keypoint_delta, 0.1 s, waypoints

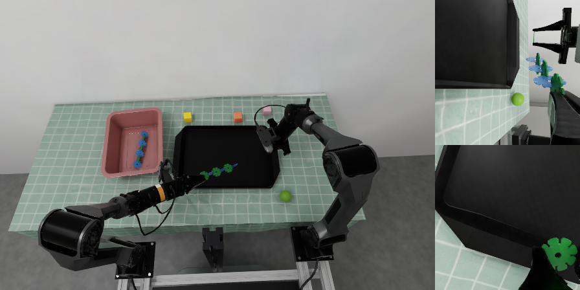R 196 837 472, -18 98 5, -35 -11 93, 32. L -67 783 314, 84 30 45, 33 -94 2, 1. Camera 932, -1 87 49, 100 1 0

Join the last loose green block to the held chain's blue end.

R465494467479498510482494496 L500501500499503500502495500
